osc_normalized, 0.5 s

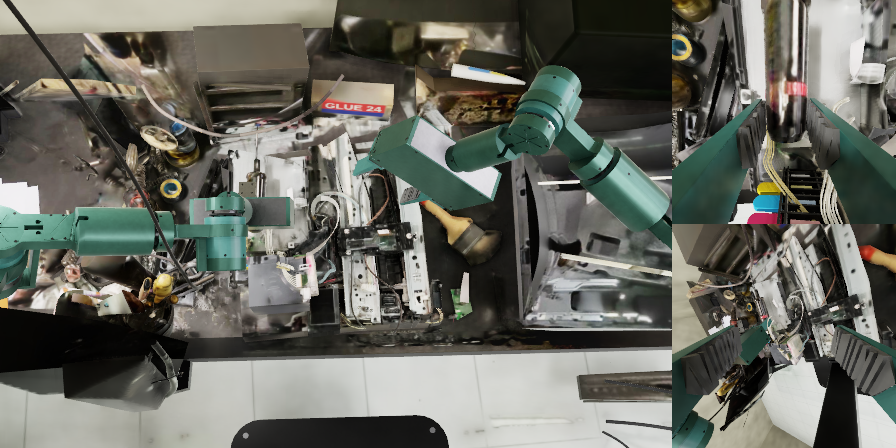R 473 -70 306, 19 50 -85, -32 -79 -53, 80. L 492 140 117, 29 -3 -96, -2 -100 3, 33. Camera 33 14 1331, 34 -1 -94, -3 -100 0

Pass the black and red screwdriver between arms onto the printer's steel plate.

[0.000, 0.000, 0.000, 0.000, 0.000, 0.000, -1.00, 0.028, 0.115, -0.077, 0.061, -0.026, 0.020, 1.00]
